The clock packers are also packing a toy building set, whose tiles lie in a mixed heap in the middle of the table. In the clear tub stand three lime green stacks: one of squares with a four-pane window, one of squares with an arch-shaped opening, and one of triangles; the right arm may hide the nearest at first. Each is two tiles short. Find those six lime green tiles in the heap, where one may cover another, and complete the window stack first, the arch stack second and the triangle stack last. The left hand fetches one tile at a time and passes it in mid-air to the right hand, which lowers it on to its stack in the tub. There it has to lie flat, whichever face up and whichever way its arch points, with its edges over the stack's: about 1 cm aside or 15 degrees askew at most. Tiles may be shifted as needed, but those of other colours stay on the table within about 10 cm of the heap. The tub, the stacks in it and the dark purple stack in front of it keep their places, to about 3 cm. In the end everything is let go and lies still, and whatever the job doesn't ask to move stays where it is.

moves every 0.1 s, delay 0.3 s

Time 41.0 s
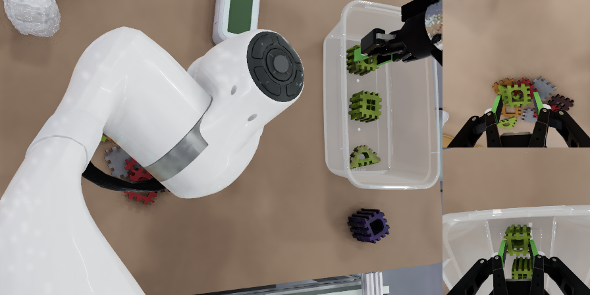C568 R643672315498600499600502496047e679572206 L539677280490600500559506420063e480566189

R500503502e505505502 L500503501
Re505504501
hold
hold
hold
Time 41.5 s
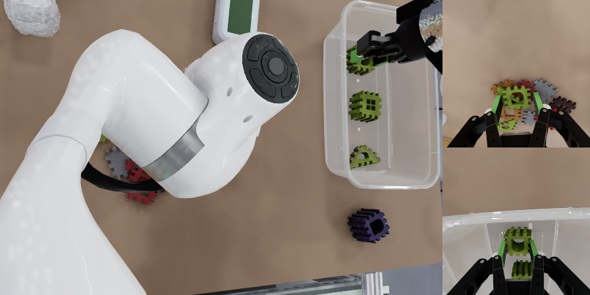C568 R643674315498600500600502496047e680573206 L539678280490600500559506420063e480566189

hold
hold
hold
hold
hold
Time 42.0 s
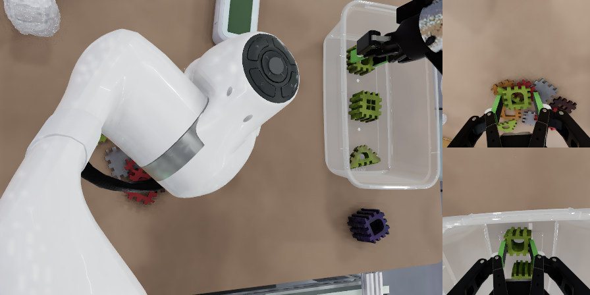C568 R643674315498600500600502496047e681574206 L539678280490600500559506420063e480566189

R500501500500500500520 L500500500501500500460
R500501500500500500520 L500500500501500500460
R500501500500500500520 L500500499500500500460
R500500500500500500513 L499499499500500500460
R500486500 L500488499500500500460
R500475500 L502477499500500500460
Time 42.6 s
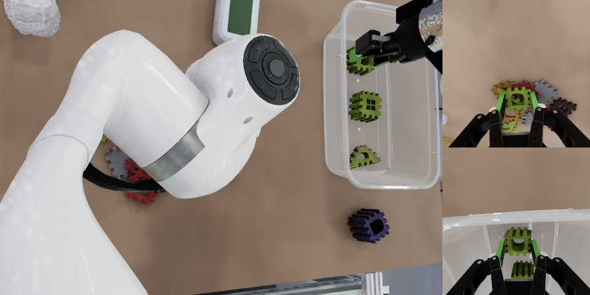C568 R643674315498600499600502496062e681574206 L539678280490600501559507420047e480566189

R500455498500500502500 L510461496500500498460
R500446498499501504500 L517455494499500497490
R499442495499501506500 L523459492499501494490
R496444494499501507500 L526466492499501492490
R491457489499502508500e508490486 L524478492500501490490
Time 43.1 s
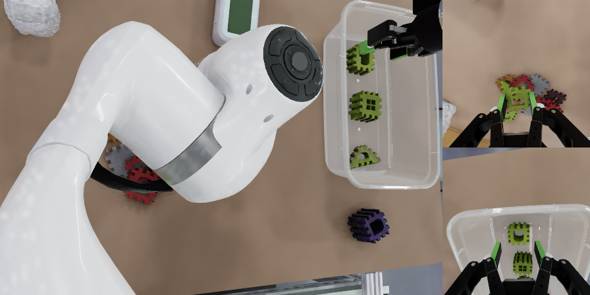C568 R643658316496600500600504495067e680570203 L543664279492600502560506420047e479563185

R489466486499502509500e509491486 L519484494500500491490
R487472485499502509500 L516487494500500491490
R492482489500502505500 L511492496500501494490
R487485484499502506500 L512491495500501492490
R480487479499503510500 L514489495500501488490
